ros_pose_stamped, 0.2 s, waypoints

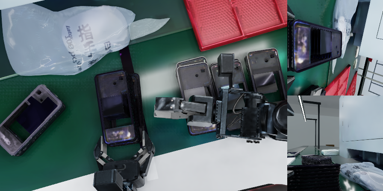R 307 -5 130, 29 96 0, 0 0 -100, 89. L 275 68 34, 93 -18 -33, -11 -97 23, 92. Camera 180 43 1039, 17 -4 -98, -21 -98 0
right_pose: {position: {x: 0.3072, y: -0.0049, z: 0.1301}, orientation: {x: -0.699, y: 0.106, z: -0.105, w: 0.699}}
right_gripper: {position: 0.0894}
left_pose: {position: {x: 0.2746, y: 0.0679, z: 0.0343}, orientation: {x: 0.816, y: 0.023, z: 0.563, w: 0.126}}
left_gripper: {position: 0.0919}

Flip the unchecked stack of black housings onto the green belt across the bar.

right_pose: {position: {x: 0.3073, y: -0.0048, z: 0.1303}, orientation: {x: -0.699, y: 0.106, z: -0.105, w: 0.699}}
right_gripper: {position: 0.0903}
left_pose: {position: {x: 0.2746, y: 0.0678, z: 0.0341}, orientation: {x: 0.814, y: 0.020, z: 0.568, w: 0.118}}
left_gripper: {position: 0.0921}
